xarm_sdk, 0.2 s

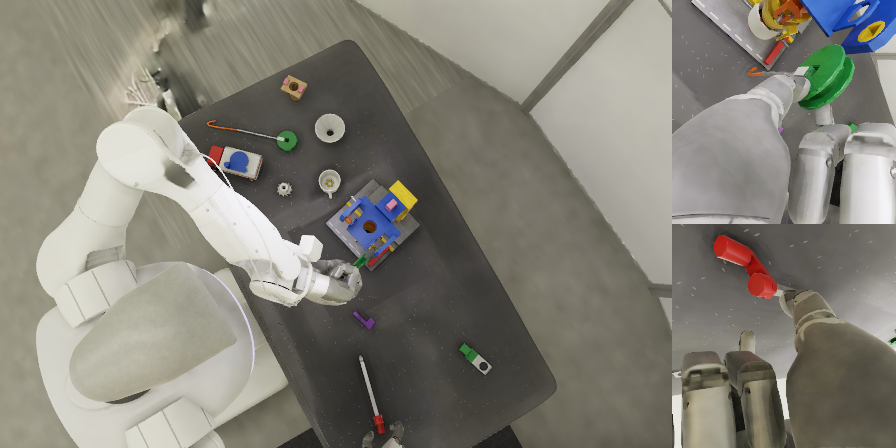R 317 -423 102, 6 23 -97, -97 24 0, 40, tips -51 -73 197, -48 -121 196, -23 -77 97, -4 -81 91, 15 -88 82. L 444 -48 272, 75 18 -64, 22 -97 -2, 14, tips -41 86 194, -40 108 193, -21 75 100, -1 76 94, 18 83 84. Camera 385 -87 1322, 8 14 -99, 87 -50 0
right.set_servo_cartesian([317.3, -423.4, 101.7, 179.9, 13.7, -104.0])
right.set_gripper_position(356)
right.move_thumb(-50.6, -73.3, 197.1)
right.move_index(-47.6, -121.3, 196.5)
right.move_middle(-23.1, -77.4, 96.7)
right.move_ring(-3.6, -80.5, 90.8)
right.move_little(15.5, -87.7, 82.0)
left.set_servo_cartesian([444.4, -47.9, 271.9, -178.6, -50.1, 11.9])
left.set_gripper_position(124)
left.move_thumb(-40.7, 85.6, 194.0)
left.move_index(-40.1, 108.3, 193.4)
left.move_middle(-20.6, 75.4, 100.5)
left.move_ring(-1.0, 76.1, 94.2)
left.move_little(18.2, 82.8, 84.5)

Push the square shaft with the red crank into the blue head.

right.set_servo_cartesian([317.2, -423.3, 101.5, 179.9, 13.7, -103.9])
right.set_gripper_position(348)
left.set_servo_cartesian([444.3, -47.9, 271.9, -178.7, -50.2, 12.0])
left.set_gripper_position(0)
